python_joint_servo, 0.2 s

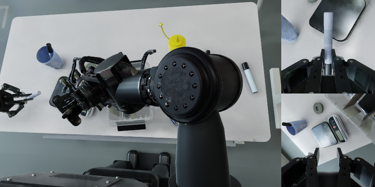R joints 108 0 -23 88 -127 16 16, 320 101 235, 19 50 -84, -65 -58 -49, 41. L joints -65 60 44 -62 122 40 -25, 322 404 104, 36 -47 -80, -92 -31 -23, 15. Camera 161 -193 851, 24 17 -95, 7 -98 -16
right.servo_j([1.893, -0.007, -0.400, 1.539, -2.214, 0.274, 0.282])
right.gripper.move(0.041)
left.servo_j([-1.136, 1.043, 0.767, -1.081, 2.132, 0.699, -0.437])
left.gripper.move(0.015)

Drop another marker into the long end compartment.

right.servo_j([1.891, -0.002, -0.369, 1.555, -2.247, 0.301, 0.287])
right.gripper.move(0.042)
left.servo_j([-1.126, 1.104, 0.649, -1.173, 2.162, 0.603, -0.488])
left.gripper.move(0.000)
